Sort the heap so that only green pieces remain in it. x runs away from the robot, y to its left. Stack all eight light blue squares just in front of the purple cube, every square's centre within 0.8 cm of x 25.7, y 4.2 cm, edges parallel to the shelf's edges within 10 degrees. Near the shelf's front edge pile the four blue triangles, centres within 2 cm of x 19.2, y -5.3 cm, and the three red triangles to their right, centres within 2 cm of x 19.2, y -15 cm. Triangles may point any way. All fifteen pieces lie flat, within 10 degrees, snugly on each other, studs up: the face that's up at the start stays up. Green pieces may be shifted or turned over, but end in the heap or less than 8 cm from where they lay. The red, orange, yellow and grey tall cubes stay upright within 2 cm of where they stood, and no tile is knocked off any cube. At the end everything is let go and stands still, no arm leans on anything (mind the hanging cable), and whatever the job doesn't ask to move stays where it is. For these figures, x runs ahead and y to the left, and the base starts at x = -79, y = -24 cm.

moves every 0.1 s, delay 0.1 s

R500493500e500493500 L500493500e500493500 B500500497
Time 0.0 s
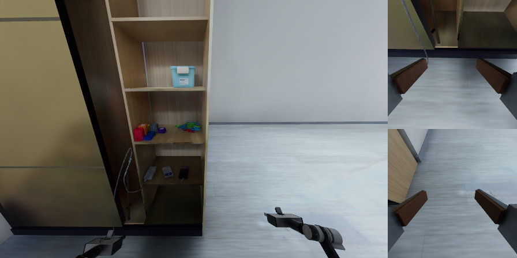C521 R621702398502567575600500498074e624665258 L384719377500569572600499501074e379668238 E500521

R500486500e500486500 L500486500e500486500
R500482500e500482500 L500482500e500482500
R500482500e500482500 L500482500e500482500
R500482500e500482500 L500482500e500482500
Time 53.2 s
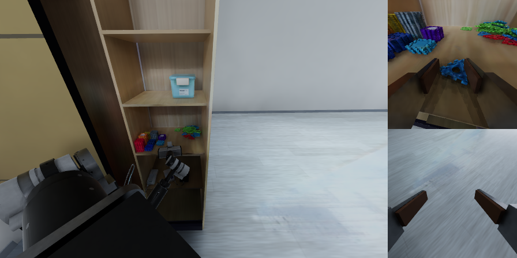C529 R695701279549567556575500434074e606664171 L456642445484538591598500517037e434665319 E540529

L500500500500500500514
L500500500500500500505
hold
hold
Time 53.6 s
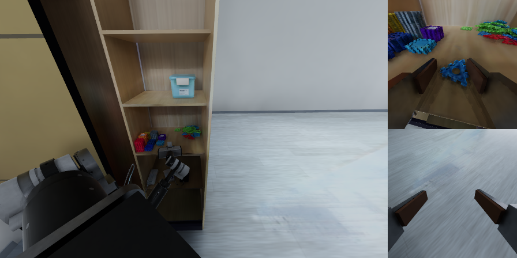C529 R695701279549567556575500434074e606664171 L456642445484538591598500518043e434665319 E540529

hold
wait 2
L500495500
L500491500
L501491501
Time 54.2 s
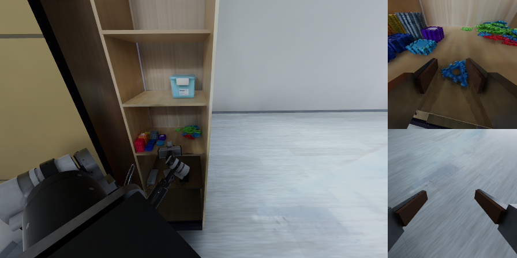C529 R695701279549567556575500434074e606664171 L456640445484538591598500518042e434665321 E540529

L501491501e493499515
L512493519494506498500e496494537
L522494538490512496500
L527492546489513495505
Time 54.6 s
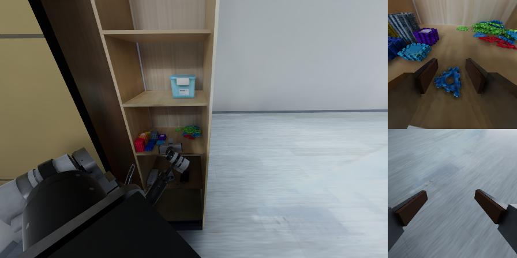C529 R695701280549567556575500434074e606664171 L460639450491544589599499511042e434662331 E540529

L528493549487514496505
L528493550487514497500
L527493550488514498500
L525494544489513498505
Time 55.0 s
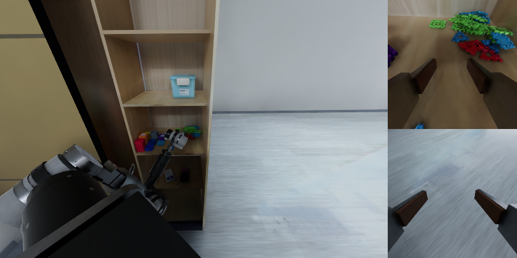C529 R695701279549567556575500434074e606664171 L473638471512562578599493489046e438651357 E540529

L521493538490511499505e508462545
L514496526493508500500
L508497516497504500500
L504499507
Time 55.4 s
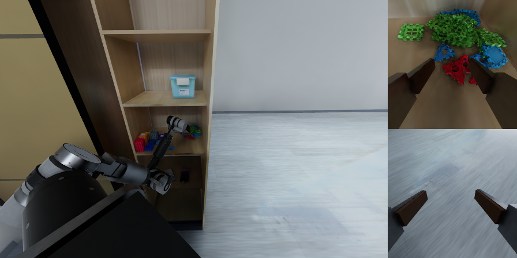C529 R695701279549567556575500434074e606664171 L481638485524571566597490476051e440638374 E540529

L501498502
hold
hold
L500503500
L501506500500501502500
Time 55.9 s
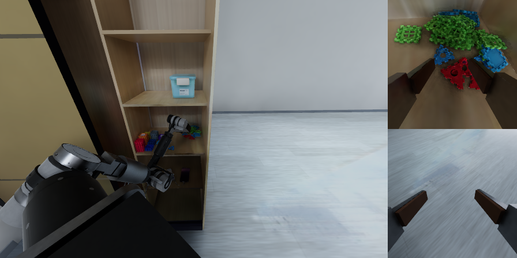C529 R695701279549567556575500434074e606664171 L482638486524572565596490475051e440637376 E540529

L501508500
L500508501501501502500
L500506500
L500504500
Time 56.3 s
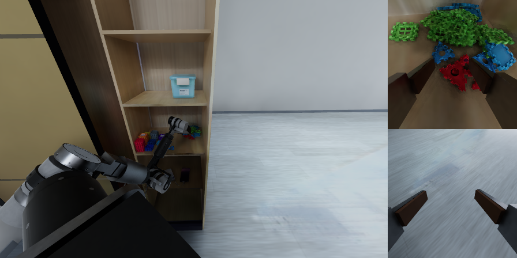C529 R695701279549567556575500434074e606664171 L482641486523572566596493474051e439638375 E540529

L500503500
L500503500
L500502500
L500501500
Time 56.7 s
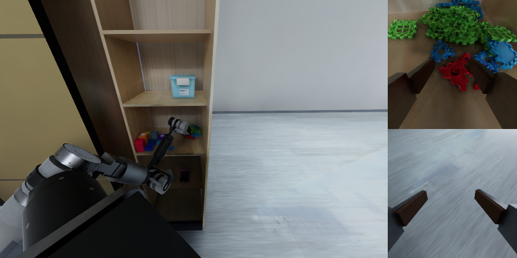C529 R695701279549567556575500434074e606664171 L482642486523572566596493474051e439638374 E540529

L500501500499500500474
L500501499499500500474
L500500500500500500483
L499500500500500500483
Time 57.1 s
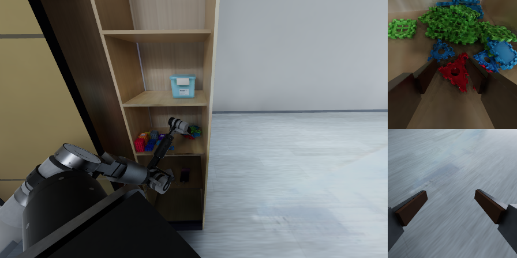C529 R695701279549567556575500434074e606664171 L482642486523572566596493474043e439638374 E540529

L499500500500500500483
L500500500
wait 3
L500498499
L500495499
L500493500
L500492501
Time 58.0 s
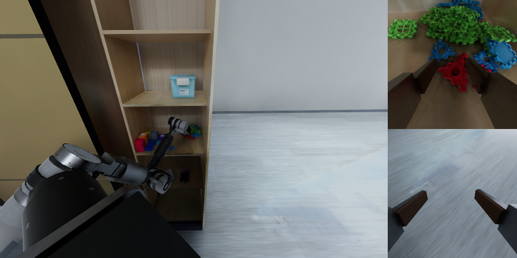C529 R695701279549567556575500434074e606664171 L482641486523572565596493474043e439638374 E540529

L500489492501499501490
L500486482
L501488472501498501490
L500491465501497501490
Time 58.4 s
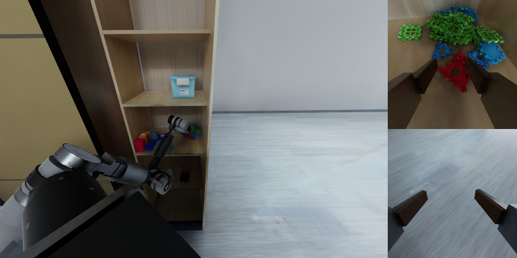C529 R695701279549567556575500434074e606664171 L482636481521572567597494476043e441639373 E540529

L501493467501498501490
L500494470501499501490
L500496479501499501490
L501498488
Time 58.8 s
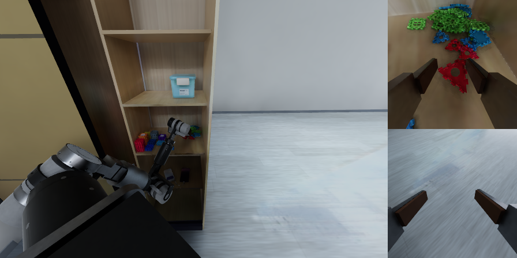C529 R695701279549567556575500434074e606664171 L482633467518571568598496479043e443643367 E540529

L501499495
hold
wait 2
L500502495
L500504490
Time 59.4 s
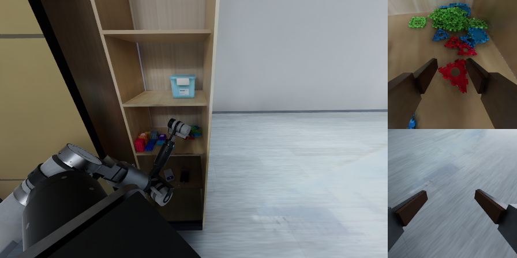C529 R695701279549567556575500434074e606664171 L482633465517571569598497479043e444645365 E540529

L500508480499499502490
L500512471499498502490
L501513471499498501490
L500513472499498502490
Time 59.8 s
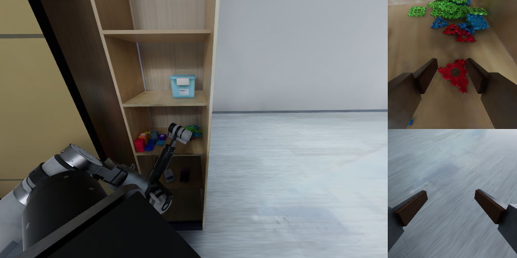C529 R695701279549567556575500434074e606664171 L482637455514572568598499481043e444649358 E540529

L500508480e509507481
L501505489e510503487
L501506495
L500508499
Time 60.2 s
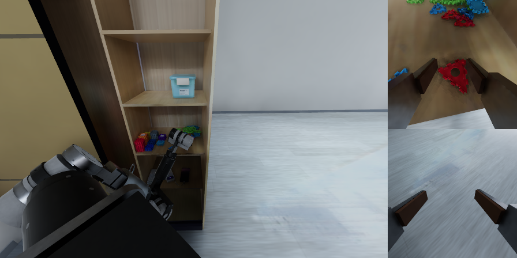C529 R695701279549567556575500434074e606664171 L482641448512572568598500483043e446652351 E540529

L500506500
L500504500
hold
Le506498498
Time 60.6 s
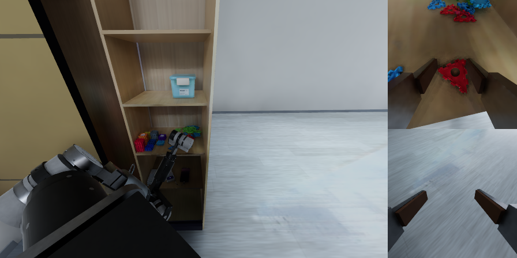C529 R695701279549567556575500434074e606664171 L482643448512572568598500482043e446653350 E540529

Le506498499
hold
hold
hold
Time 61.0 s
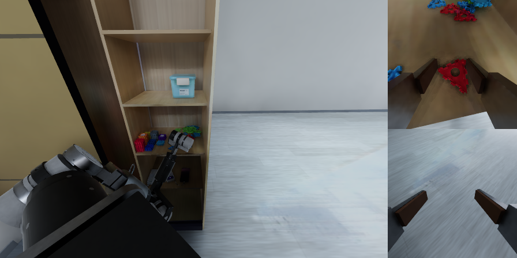C529 R695701279549567556575500434074e606664171 L482643448512572568598500482043e447653349 E540529

hold
hold
L500499500499500500514
L500499500499500500505
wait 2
